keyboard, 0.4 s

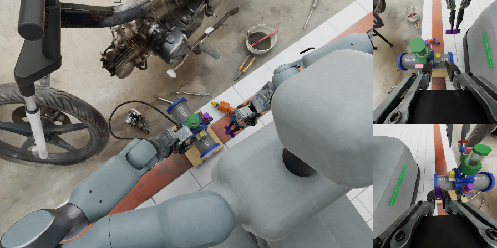R 163 1112 259, -57 71 -42, -59 2 81, 14. L 20 1080 231, 52 77 36, 59 -2 -81, 32. Camera 1376, 0 97 25, 100 0 0

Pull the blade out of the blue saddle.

R> x14 L> d9 f18 w4 k3 j4
